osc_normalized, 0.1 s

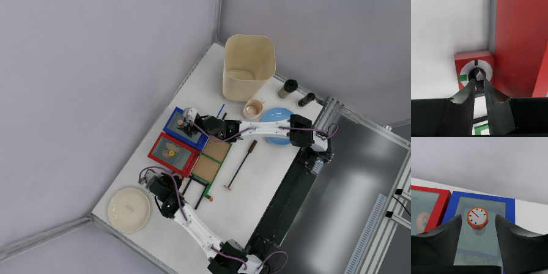R 619 -31 150, 95 24 -22, 25 -97 0, 51. L 512 204 56, 42 -21 -88, 7 -96 27, 13. Camera 405 95 986, 10 -15 -98, -84 -54 0

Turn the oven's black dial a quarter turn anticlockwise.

[-0.046, -0.020, 0.011, -0.002, 0.007, -0.001, -0.21, 0.000, 0.000, 0.000, 0.000, 0.000, 0.000, 0.92]
